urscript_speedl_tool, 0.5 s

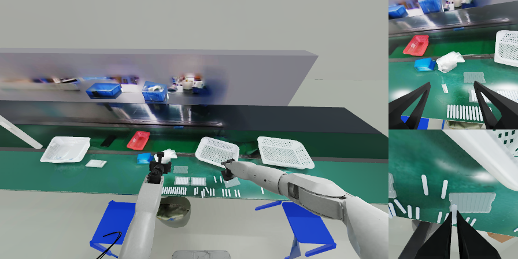R 253 946 414, 0 100 0, 97 -1 22, 9. L -222 762 446, -7 61 79, 99 12 -1, 90. Base. Camera 1012, 0 70 71, 100 0 0

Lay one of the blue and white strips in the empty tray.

speedl(in_tool([-0.006, 0.012, 0.033, -0.01, -0.02, -0.01]), a=5) # right
rq_move(237) # right
speedl(in_tool([0.000, 0.000, 0.000, 0.00, 0.00, 0.00]), a=5) # left
rq_move(2) # left
set_base([0.000, 0.000, 0.000])
